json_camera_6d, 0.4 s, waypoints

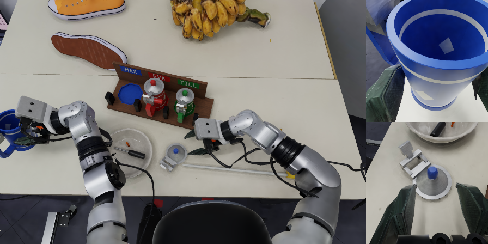R 18 63 644, -81 35 47, -17 -90 40, 43. L -420 21 599, -97 21 15, -11 -85 51, 62. Camera 678, 0 -39 -92
{"right": {"position": [0.018, 0.063, 0.644], "rotation": [-0.562, -0.243, -0.791, -0.166, -0.903, 0.395], "gripper": 0.043}, "left": {"position": [-0.420, 0.021, 0.599], "rotation": [-0.234, -0.472, -0.850, -0.113, -0.855, 0.506], "gripper": 0.062}}

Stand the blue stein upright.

{"right": {"position": [0.018, 0.063, 0.644], "rotation": [-0.563, -0.243, -0.790, -0.166, -0.903, 0.396], "gripper": 0.044}, "left": {"position": [-0.420, 0.050, 0.610], "rotation": [-0.349, -0.328, -0.878, -0.226, -0.879, 0.419], "gripper": 0.021}}
